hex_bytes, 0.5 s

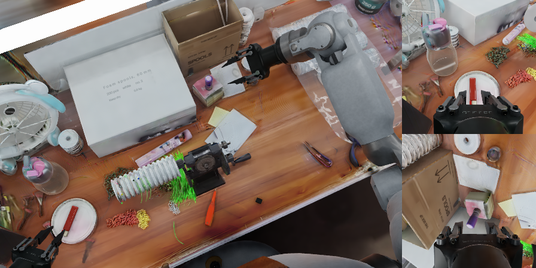R 73 898 504, -70 71 4, 35 40 -85, 44. L -356 950 96, 20 71 67, 96 0 -28, 30. Camera 1018, 0 94 35, 100 0 0

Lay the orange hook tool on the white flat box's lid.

88986275B8C18DC3968E98329008407D87FF82A8F4
